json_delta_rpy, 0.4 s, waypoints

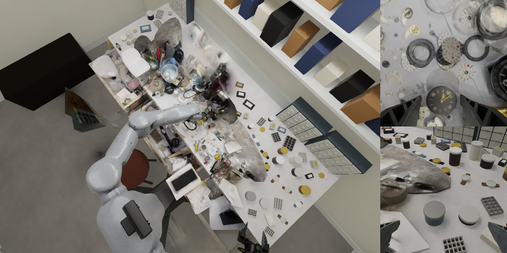R 371 -393 204, 78 32 -54, 40 -92 4, 82. L 516 284 17, 4 8 -100, 90 -44 0, 36. Camera 262 -3 1187, 17 22 -96, 79 -61 0

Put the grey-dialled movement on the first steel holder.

{"left": {"position": {"x": -0.6, "y": 0.0, "z": -5.0}, "rotation": {"roll": 0.0, "pitch": 0.0, "yaw": -0.1}, "grip": 0.43}}
